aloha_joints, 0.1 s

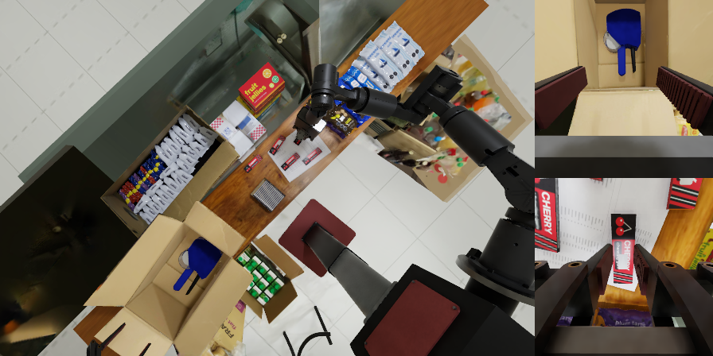R joints -52 57 81 -82 51 108 -61, 533 -316 18, 0 -1 -100, 100 6 0, 25. L joints 19 40 -84 -60 -76 124 60, 529 508 291, 1 -35 -94, -100 -4 0, 82. Camera 502 -50 980, 3 -4 -100, -77 -63 0
[0.334, 0.697, -1.462, -1.047, -1.323, 2.161, 1.050, 0.96, -0.904, 0.988, 1.413, -1.436, 0.895, 1.893, -1.057, 0.30]

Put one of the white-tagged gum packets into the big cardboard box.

[0.334, 0.697, -1.462, -1.047, -1.323, 2.161, 1.050, 1.00, -0.898, 0.985, 1.417, -1.441, 0.899, 1.906, -1.054, 0.19]
